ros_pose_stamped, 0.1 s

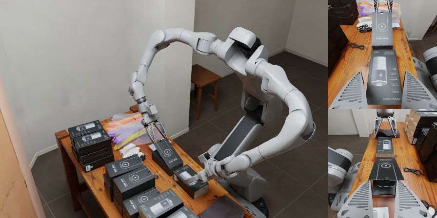R 370 -208 130, -4 70 -71, 100 5 0, 67. L 365 111 97, 3 -66 -75, -100 -4 0, 113. Base. Head 0 49. Camera 1180 1017 1353, -47 -68 -56, -83 56 0
right_pose: {position: {x: 0.3703, y: -0.2078, z: 0.1295}, orientation: {x: -0.639, y: -0.669, z: -0.260, w: 0.275}}
right_gripper: {position: 0.0669}
left_pose: {position: {x: 0.3649, y: 0.1107, z: 0.0969}, orientation: {x: 0.672, y: -0.649, z: 0.257, w: 0.246}}
left_gripper: {position: 0.1129}
base: {forward: 0.0000, left: 0.0000, turn_left: 0.000}
head: {pan: 0.000, tilt: 0.857}

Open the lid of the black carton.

right_pose: {position: {x: 0.3733, y: -0.1991, z: 0.1416}, orientation: {x: -0.639, y: -0.668, z: -0.263, w: 0.275}}
right_gripper: {position: 0.0663}
left_pose: {position: {x: 0.3631, y: 0.1112, z: 0.0956}, orientation: {x: 0.673, y: -0.649, z: 0.255, w: 0.246}}
left_gripper: {position: 0.1145}
head: {pan: 0.000, tilt: 0.855}
